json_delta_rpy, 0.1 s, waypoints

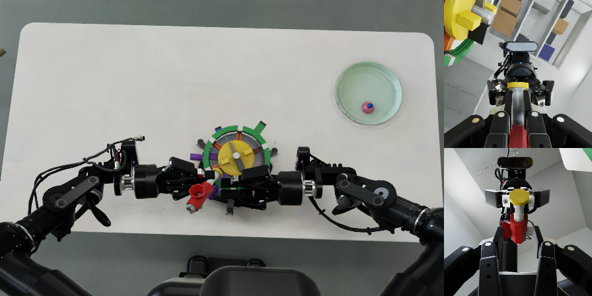R 279 28 295, -5 100 -2, -46 -4 -89, 42. L 304 66 279, 12 -99 -5, 45 1 89, 14. Camera 140 29 1358, 21 1 -98, 5 -100 0

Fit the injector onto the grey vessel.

{"right": {"position": {"x": -0.6, "y": -0.1, "z": 0.2}, "rotation": {"roll": 0.0, "pitch": 0.1, "yaw": 0.0}, "grip": 0.49}, "left": {"position": {"x": 0.0, "y": -1.3, "z": 0.7}, "grip": 0.00}}
